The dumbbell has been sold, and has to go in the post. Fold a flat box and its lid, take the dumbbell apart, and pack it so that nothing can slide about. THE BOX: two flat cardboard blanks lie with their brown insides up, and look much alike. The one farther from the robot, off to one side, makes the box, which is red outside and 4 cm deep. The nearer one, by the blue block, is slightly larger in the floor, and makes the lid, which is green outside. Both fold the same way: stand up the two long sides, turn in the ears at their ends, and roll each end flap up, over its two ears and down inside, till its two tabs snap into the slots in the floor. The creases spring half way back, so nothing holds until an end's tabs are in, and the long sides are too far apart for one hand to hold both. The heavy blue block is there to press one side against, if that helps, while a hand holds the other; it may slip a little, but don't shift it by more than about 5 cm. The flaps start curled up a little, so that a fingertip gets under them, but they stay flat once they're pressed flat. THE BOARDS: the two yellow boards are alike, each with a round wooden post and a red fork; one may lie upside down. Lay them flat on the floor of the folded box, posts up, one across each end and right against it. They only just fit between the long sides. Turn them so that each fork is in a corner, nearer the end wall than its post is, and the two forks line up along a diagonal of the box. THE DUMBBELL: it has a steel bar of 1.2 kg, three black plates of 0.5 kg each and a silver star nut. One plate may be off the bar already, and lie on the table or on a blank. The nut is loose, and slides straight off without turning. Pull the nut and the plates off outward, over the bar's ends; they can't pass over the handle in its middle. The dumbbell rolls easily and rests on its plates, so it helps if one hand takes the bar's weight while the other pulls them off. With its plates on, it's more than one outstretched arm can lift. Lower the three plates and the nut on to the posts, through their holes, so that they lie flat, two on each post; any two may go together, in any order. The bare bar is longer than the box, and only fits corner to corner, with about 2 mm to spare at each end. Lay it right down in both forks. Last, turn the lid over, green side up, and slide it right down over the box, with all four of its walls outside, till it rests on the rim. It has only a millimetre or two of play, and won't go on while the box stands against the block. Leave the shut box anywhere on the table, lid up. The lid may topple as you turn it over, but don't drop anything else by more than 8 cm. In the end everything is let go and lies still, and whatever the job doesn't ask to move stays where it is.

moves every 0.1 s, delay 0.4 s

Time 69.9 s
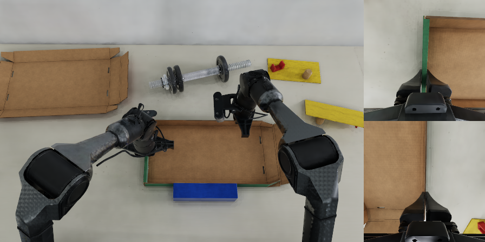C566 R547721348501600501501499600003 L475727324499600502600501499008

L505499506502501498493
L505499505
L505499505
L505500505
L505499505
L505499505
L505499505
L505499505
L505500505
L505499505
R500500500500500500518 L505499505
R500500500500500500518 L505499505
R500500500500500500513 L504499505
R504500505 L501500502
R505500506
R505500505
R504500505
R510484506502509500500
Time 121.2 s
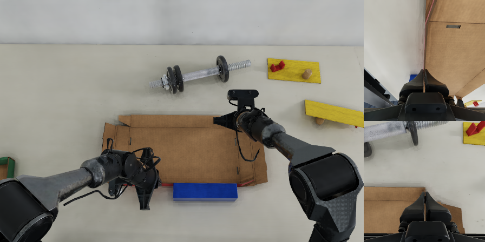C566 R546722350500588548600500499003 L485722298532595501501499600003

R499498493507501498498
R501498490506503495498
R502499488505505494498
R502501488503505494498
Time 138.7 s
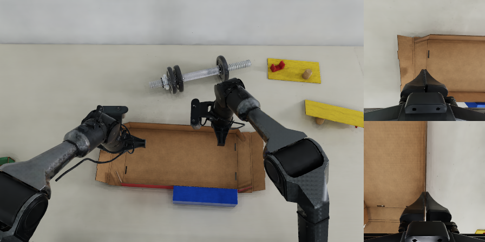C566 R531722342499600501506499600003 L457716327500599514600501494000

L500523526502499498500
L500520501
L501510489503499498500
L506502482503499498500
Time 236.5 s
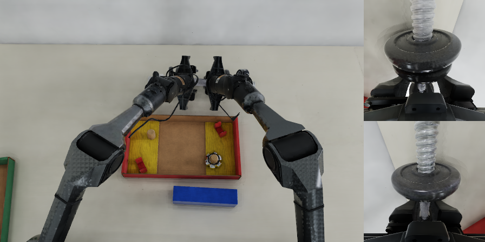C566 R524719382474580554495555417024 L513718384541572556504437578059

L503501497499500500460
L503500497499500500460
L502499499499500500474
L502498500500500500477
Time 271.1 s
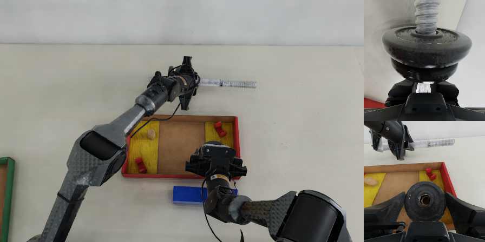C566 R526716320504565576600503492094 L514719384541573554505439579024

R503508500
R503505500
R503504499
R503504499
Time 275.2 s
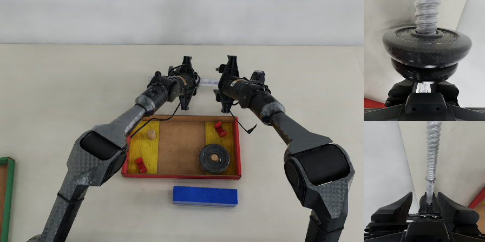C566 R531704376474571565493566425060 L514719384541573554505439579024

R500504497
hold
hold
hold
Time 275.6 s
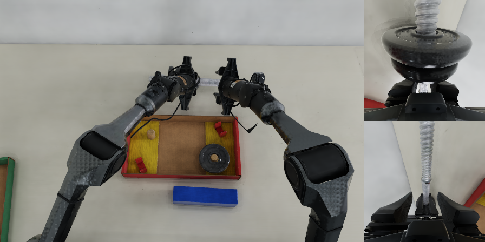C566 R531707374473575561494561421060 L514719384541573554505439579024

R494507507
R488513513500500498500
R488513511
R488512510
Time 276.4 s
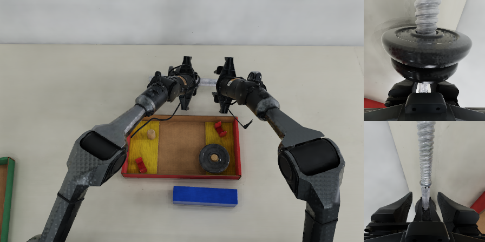C566 R530711377475576559493560420060 L514719384541573554505439579024

R492505503
R493505503
R493506503
R493507503
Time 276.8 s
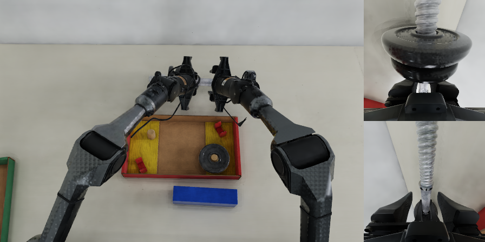C566 R528714380475576559493560420060 L514719384541573554505439579024

R493506503
R494503501
R494501500
R495500499501499499460
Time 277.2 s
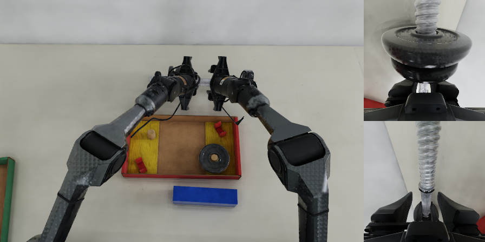C566 R527717382475577559493560420060 L514719384541573554505439579024

R495500498501499499460
R495500498500499499460
R495499499501499499473
R496498500501499500476
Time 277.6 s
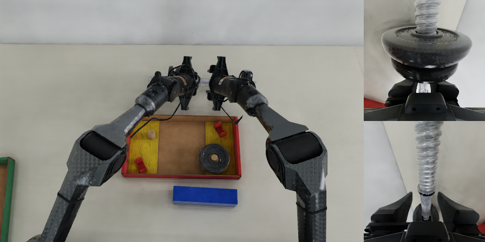C566 R526718383475577559493560420053 L514719384541573554505439579024

R496498500501499500476
R496498500501499500476
R496498500
R496498500
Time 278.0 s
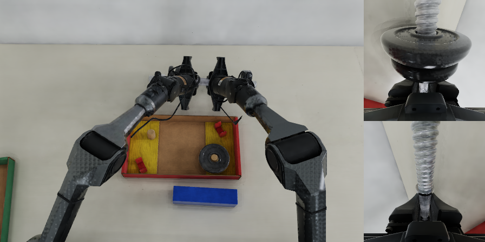C566 R526718383476577559494559420025 L514719384541573555505438579024

R497499500
R497498500
R497499500
R497499500
R497499500
R497499500
R497499500
R498499500
R498499500
R498499500
R498499500
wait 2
R498494501501500500490 L500506498499500501490
R498488502502500500490 L499513497498500502490
R498489502 L499514497
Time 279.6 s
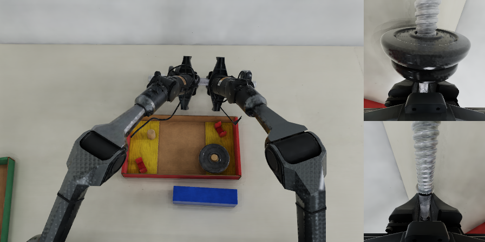C566 R526718383476577559494560420025 L514719384541573555505438579024

R498490502 L499513497
R498490502 L499513497498500501537
R498490502 L499513497498500501537
R498490502 L499518496497500502529
R500500500500500500490 L500500500500500500509
R500500500 L500500500500500500500
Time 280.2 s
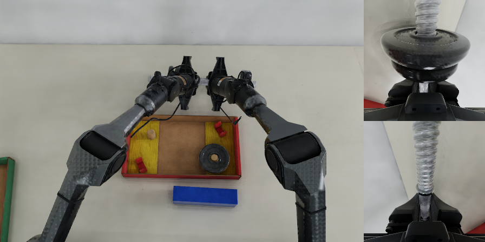C566 R526718383476577559495560420025 L514719384541573555505438578028

R502498502 L495580491484501510500
R502497502 L497637492474501517500
R503497502 L498674497467501521500
R503497502 L498687498465501523500
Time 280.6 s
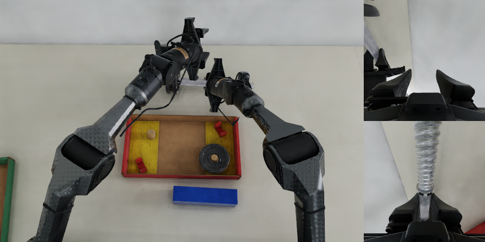C566 R524719382475577559494559420025 L519669390553542574489417555060

R502497502 L497687499465501523500
R502497502 L497687499465501523500
R502497502 L497679498467501522500
R502497502 L497658498471501519500
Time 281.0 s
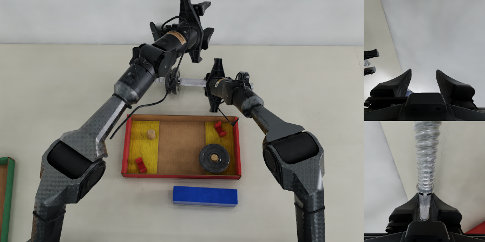C566 R524719382475577559494559420025 L519650388556528578481413545060

R502498502 L496629498477501515500
R502498501 L497600499483501512500
R502498501 L499576500488501509500
R502498501 L500559501491500506500
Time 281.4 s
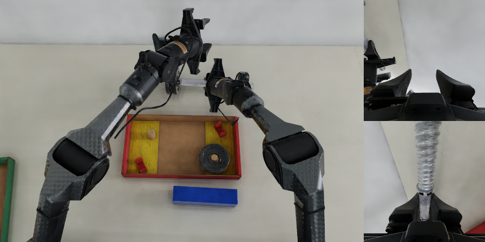C566 R524719382475577559494559420025 L519668388553543573488418556060

R502498501 L500545501493500504500
R502498501 L500530501496500502500
R502498501 L500516501
R502499501 L500505501
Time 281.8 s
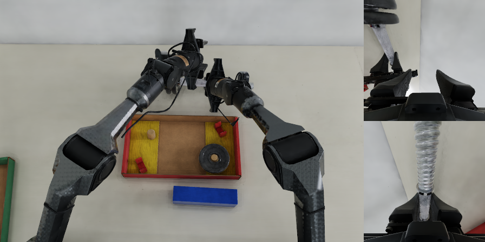C566 R524719382476577559494560420025 L518687386549556566496425566060

hold
hold
hold
hold
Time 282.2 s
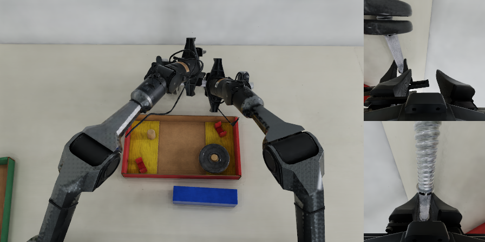C566 R524719382476577559495560420025 L518696386547561564499428569060

hold
hold
hold
hold
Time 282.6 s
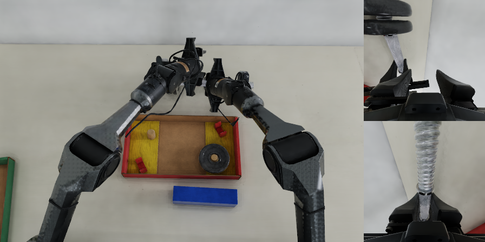C566 R524719382476577559495560420025 L518696386548561564499428569060

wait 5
L486501496496501502508
L471502492493502502508
L467500491493502503500
L463496490493502501508
L462494489493503500508
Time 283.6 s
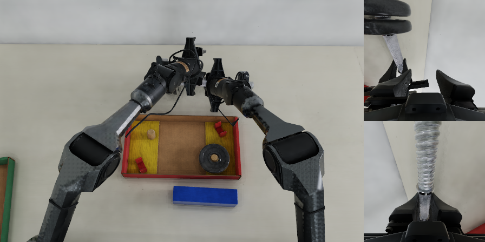C566 R524719382476577559496560420025 L518696386548560564499428569062

L468495488493503499500
L469498487493504498509
L466501487493504497509
L471502488494505497505
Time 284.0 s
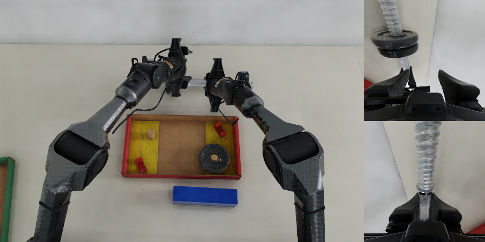C566 R524719382476577559496560420025 L506698385547566558501433575073

L474511491493505496510
L479518493493506495509
L484521492493507495505
L492517493494505496500
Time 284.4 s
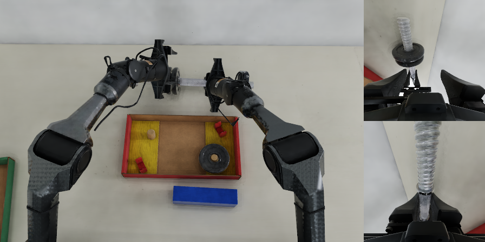C566 R524719382476577559496560420025 L494699382550570552502439579083

L497518493495504496508
L499517495496504496508
L500517495496504496500
L501515495496504496500
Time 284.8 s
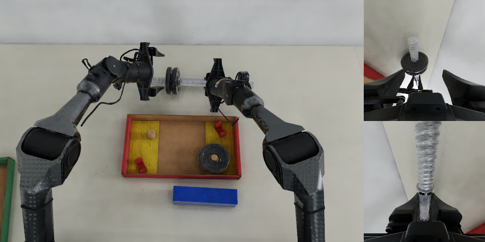C566 R524719382476577559496560420025 L486703382555570546502444583092

L500512495497503497500
L500510496497503497500
L501509495497503497500
L501509495497503497500
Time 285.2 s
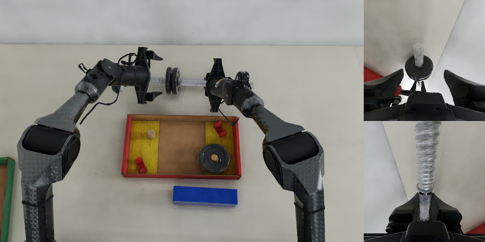C566 R524719382476577559496560420025 L485709381558569543503446584099

L501508496497503497500
L502505496498503498500
L503502496498502498500
L504498497
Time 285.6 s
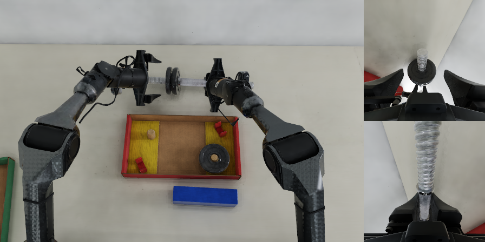C566 R524719382476577559496560420025 L483712381560569541503447585099

L504498497
L504498497
L504498497
L503498497
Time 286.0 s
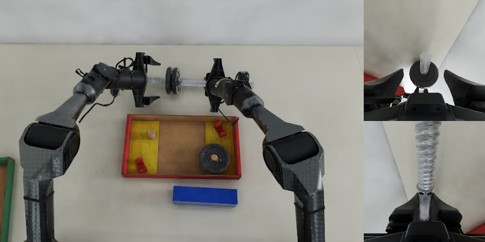C566 R524719382476577559496560420025 L483715381561569539503449586099

L502498499
L501498500
hold
hold
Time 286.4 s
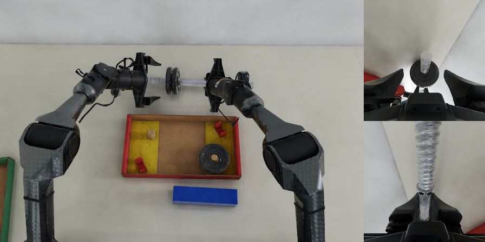C566 R524719382476577559496560420025 L483715380562569538503449586099

hold
hold
L504503503
L508507506
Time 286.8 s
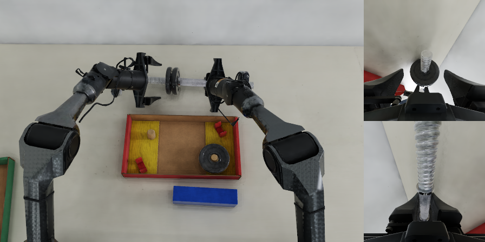C566 R524719382476577559496560420025 L484714380563568538503449586099

L510510508
L512513508
L510510505
L507506502
L507504500
L510503501
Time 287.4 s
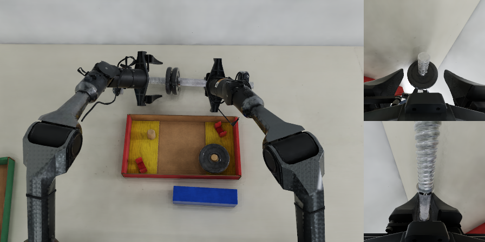C566 R524719382476577559496560420025 L485716383563568538503449586099

L512504501
L512504500
L510504501
L509504501
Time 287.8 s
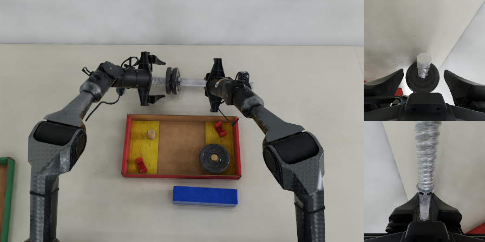C566 R524719382476577559496560420025 L487718384563568538503450586099

L509504502
L508504502
L506503502
L504503501
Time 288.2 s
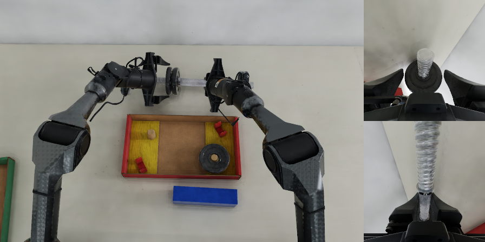C566 R524719382476577559496560420025 L491718383564568537503450587099

L502502501501500501460
L501502501501500501460
L501501502501499501460
L501501501501499501460
